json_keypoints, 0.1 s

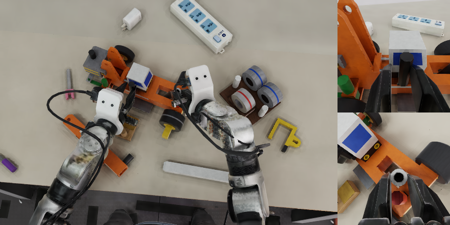R 392 23 73, 52 56 -64, 51 -81 -29, 17. L 387 133 84, 94 -24 -26, -25 -97 0, 19. Camera 60 -6 935, 32 5 -95, 15 -99 0
{"right": {"points": [329.9, -44.2, 150.4, 382.4, 38.4, 78.5, 401.4, 8.6, 67.7]}, "left": {"points": [275.2, 161.5, 115.8, 382.7, 114.1, 84.5, 392.3, 151.7, 84.3]}}

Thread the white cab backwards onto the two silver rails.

{"right": {"points": [329.7, -43.5, 151.3, 386.5, 33.4, 78.0, 397.3, 16.6, 71.8]}, "left": {"points": [277.8, 172.0, 115.2, 386.0, 126.3, 84.2, 394.9, 162.8, 84.2]}}
